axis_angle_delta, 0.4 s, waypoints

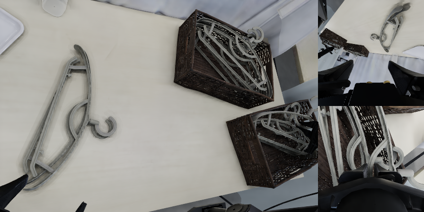R 276 -679 158, 49 -17 -85, 80 -31 52, 13. L 133 183 246, 60 -56 -57, 50 82 -28, 99. Camera 162 206 684, 26 -45 -85, -8 -89 45

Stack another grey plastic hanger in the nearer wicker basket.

right position: 0.1 0.3 -4.4; rotation: 0.55 0.84 0.04 7.0; gripper: 0.0
left position: 0.0 0.0 0.0; rotation: -0.69 0.57 -0.45 0.1; gripper: 10.0
